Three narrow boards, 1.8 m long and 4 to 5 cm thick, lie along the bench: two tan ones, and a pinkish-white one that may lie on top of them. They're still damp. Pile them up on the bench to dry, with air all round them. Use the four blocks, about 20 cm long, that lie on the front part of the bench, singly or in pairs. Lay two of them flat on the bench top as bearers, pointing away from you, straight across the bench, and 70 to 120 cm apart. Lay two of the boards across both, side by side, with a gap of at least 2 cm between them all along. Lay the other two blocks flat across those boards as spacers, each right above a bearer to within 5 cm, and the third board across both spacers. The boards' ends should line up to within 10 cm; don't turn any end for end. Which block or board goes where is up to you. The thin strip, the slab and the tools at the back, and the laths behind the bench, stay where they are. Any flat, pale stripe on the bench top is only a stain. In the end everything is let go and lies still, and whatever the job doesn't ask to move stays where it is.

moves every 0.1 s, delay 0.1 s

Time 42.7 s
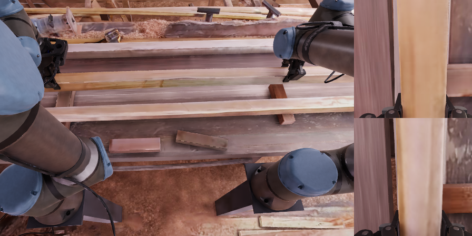C563 R610668381500600499505499400048 L397669369500600500505500400047

R500504492 L501503491
R500503493 L501503492
R500502494 L501503492
R500502495 L501502493
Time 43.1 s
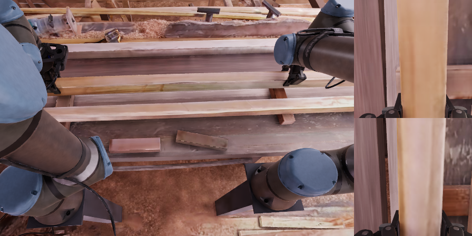C563 R610670378500600499506499400048 L397670366500600499505500400047

R499501497 L500501495500499500490
R499502497 L500501496
R499501497 L500502496
R499502497 L500502496
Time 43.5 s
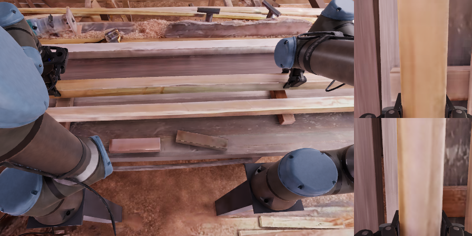C563 R610671376500600499506499400048 L398671364500600499506499400047

R499501498 L500502497
R499501498 L500501497
R499501498 L500501497
L500500498
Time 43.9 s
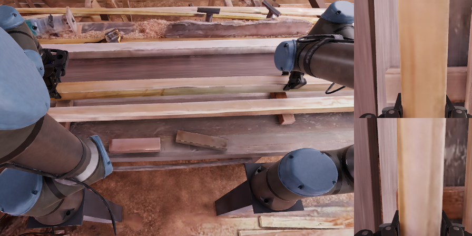C563 R610672375500600500506500400048 L398672363500600499506499400047

R499501500 L500501499
R499501501 L500502500
R499502501 L500502501
R499502501 L500502501
